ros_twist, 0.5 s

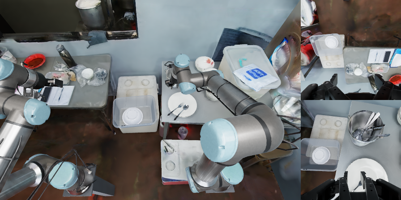R 535 -188 189, 23 0 -97, 11 -99 3, 34. L 382 461 424, 48 2 -88, 1 100 3, 88. Camera -133 -27 1054, 55 0 -84, -2 -100 -2

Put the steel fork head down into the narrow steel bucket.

right_twist: {linear: {x: -0.173, y: 0.067, z: -0.116}, angular: {x: -0.20, y: -0.51, z: -1.25}}
right_gripper: {position: 0.034}
left_twist: {linear: {x: 0.000, y: 0.000, z: 0.000}, angular: {x: 0.00, y: 0.00, z: 0.00}}
left_gripper: {position: 0.088}
